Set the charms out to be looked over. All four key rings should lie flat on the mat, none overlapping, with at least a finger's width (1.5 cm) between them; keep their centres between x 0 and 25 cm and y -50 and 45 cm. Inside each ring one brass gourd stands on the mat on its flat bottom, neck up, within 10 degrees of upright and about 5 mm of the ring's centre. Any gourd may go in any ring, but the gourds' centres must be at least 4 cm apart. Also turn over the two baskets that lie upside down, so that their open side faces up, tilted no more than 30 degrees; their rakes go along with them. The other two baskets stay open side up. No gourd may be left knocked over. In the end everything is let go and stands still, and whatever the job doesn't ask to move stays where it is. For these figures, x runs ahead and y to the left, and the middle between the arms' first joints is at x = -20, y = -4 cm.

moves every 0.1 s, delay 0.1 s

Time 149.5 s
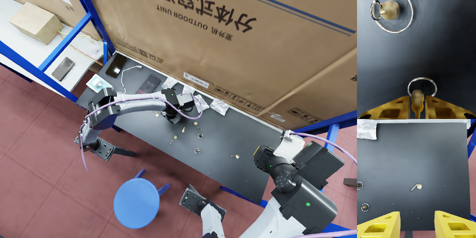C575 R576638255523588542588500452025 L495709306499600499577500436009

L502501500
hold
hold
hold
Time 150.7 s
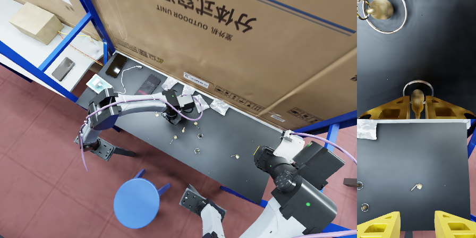C575 R576638255523588542588500452025 L495710305500600499577500436009

hold
L501499502
hold
hold
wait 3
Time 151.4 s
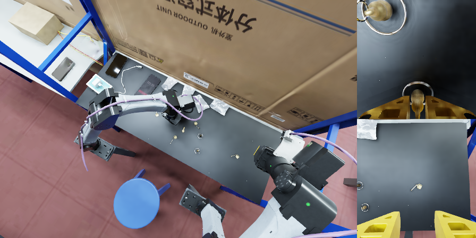C575 R576637255523588542588500452025 L496710305500600499577500436009

hold
L500499500500500500520
L500499500500500500520
L500499500500500500511
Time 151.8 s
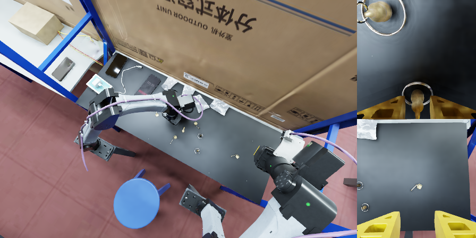C575 R576637255523588542588500452025 L496710305500600499577499436022

hold
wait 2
L499492500
L499485500
L494471502501499500500
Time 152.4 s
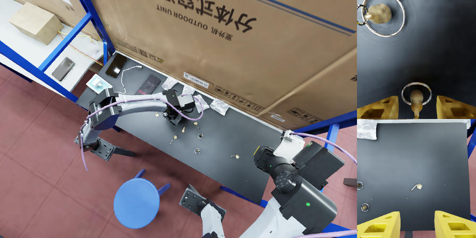C575 R576637255523588542588500452025 L497709305501600499577499436028

L488459503501499499500
L473448507503499498500
L463435513506498495500
L452431520508497493500
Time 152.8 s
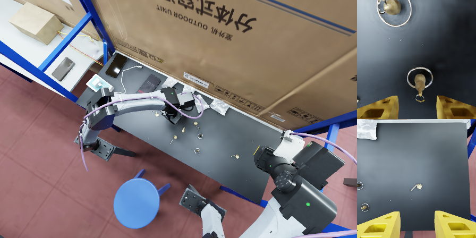C575 R576637255523588542588500452025 L494702306501600499578499437028

L444437522509498494500
L441448522509499496500
L441454521510499497500
L441455521510500497500
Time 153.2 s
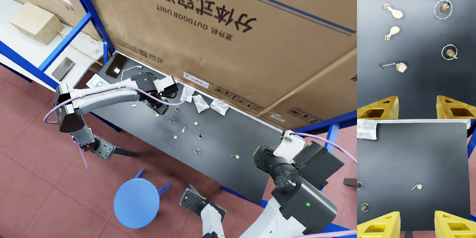C575 R576637255523588542588500452025 L480683313510599507581496442028

L441455521511500497500
L441455520511500496500
L440456519511501497500
L440457518511501497500
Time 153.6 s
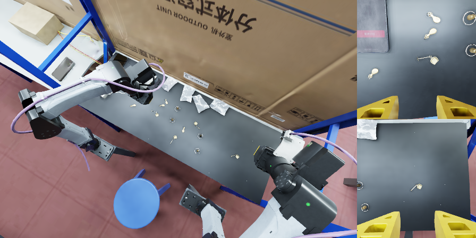C575 R576637255523588542588500452025 L464669321516597517584496445028

L441458518511501498500
L441459517511502498500
L443457516511502497500
L446453516511503496500
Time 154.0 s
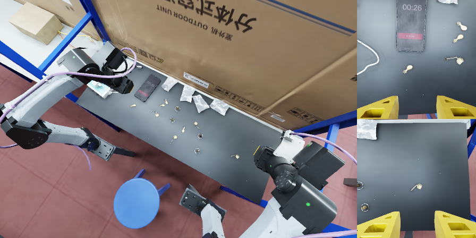C575 R576637255523588543588500452025 L443655330517595527587499450028

L450450515512504495500
L457454511511505494500
L462459507510506495500
L472467503508507495500
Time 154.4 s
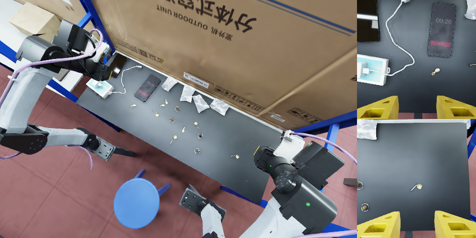C575 R576637255523588543588500452025 L428644337518591536589500455028

L479470501508507496500
L491479497506508496500
L498486495505507497500
L503491494504506497500
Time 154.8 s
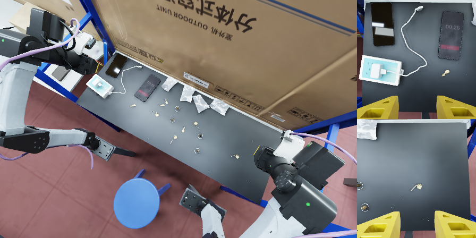C575 R576637255523588543588500452025 L420637339521589539588500453028

L503492495504505498500
L503492496504504497500
L502492496504504497500
L502492497504503498500
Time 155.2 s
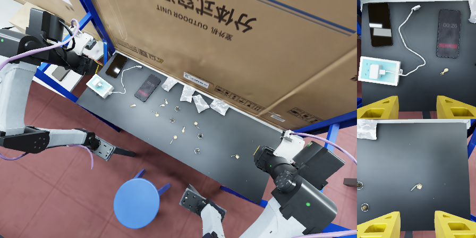C575 R576637255523588543588500452025 L420637339522589539587499451028

L501493498504501498500
L501496499503501499500
L501499501
L501501503
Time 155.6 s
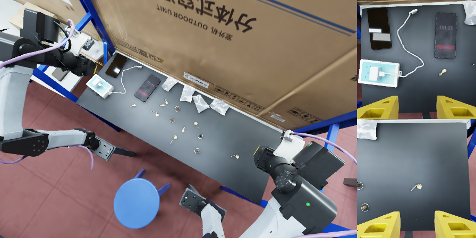C575 R576637255523588543588500452025 L420635337525588541586499449028

L501502504
L501502504
L500502503
L500502502
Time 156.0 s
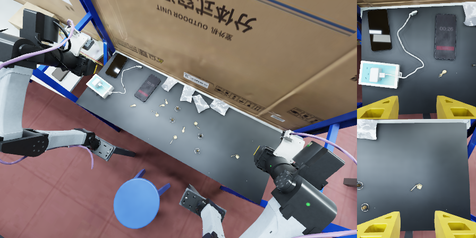C575 R576637255523588543588500452025 L421635338525587542586500449028

hold
hold
hold
hold
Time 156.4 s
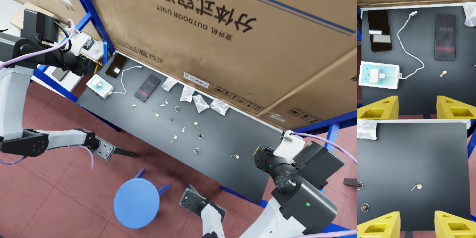C575 R576637255523588543588500452025 L421635338525587542586500449028

hold
hold
hold
hold
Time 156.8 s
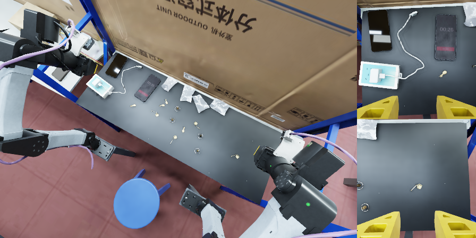C575 R576637255523588543588500452025 L421635338525587542586500449028

hold
hold
hold
hold
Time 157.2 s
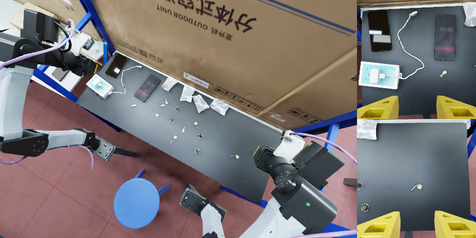C575 R576637255523588543588500452025 L421635338525587542586500449028

hold
hold
hold
hold
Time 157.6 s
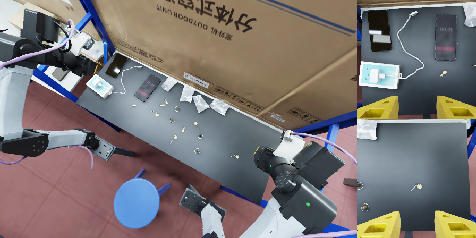C575 R576637255523588543588500452025 L421635338525587542586500449028

done
